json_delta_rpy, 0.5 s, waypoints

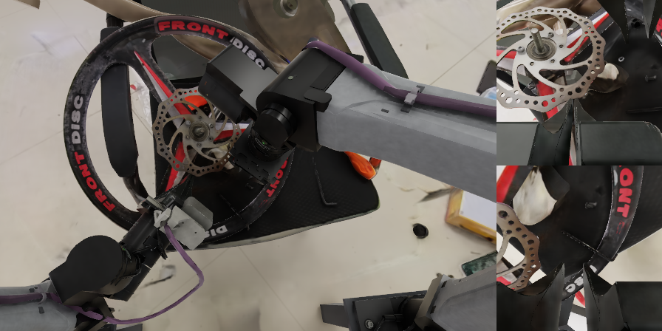R 261 -38 589, 30 0 -95, -61 -77 -20, 19. L 251 66 584, 81 -59 -5, -53 -68 -51, 2. Camera 57 3 1044, 42 -8 -90, -9 -99 5

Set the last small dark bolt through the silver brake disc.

{"right": {"position": {"x": 3.1, "y": -15.0, "z": -62.0}, "rotation": {"roll": -1.3, "pitch": -1.5, "yaw": -3.6}}, "left": {"position": {"x": -0.2, "y": -0.1, "z": 0.0}}}
